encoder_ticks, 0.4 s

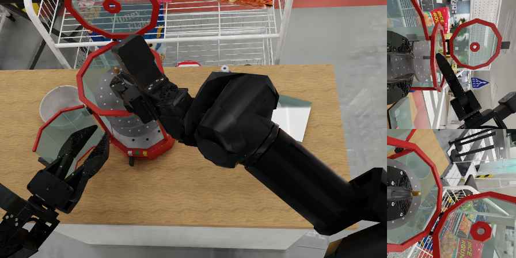R joints -49 -39 44 -114 -73 52 -19, 563 3 243, 64 58 -50, 67 -74 -1, 10. L joints -7 52 -51 -123 34 -13 25, 451 47 212, 86 -52 0, -52 -86 0, 27. Camera 151 -204 851, 43 8 -90, 1 -100 -9
1486,1606,2552,756,1212,2641,1837,10,1970,2642,1473,645,2440,1905,2332,27

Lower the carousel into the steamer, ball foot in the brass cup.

1487,1604,2554,756,1213,2641,1837,0,1970,2642,1473,645,2440,1905,2332,26
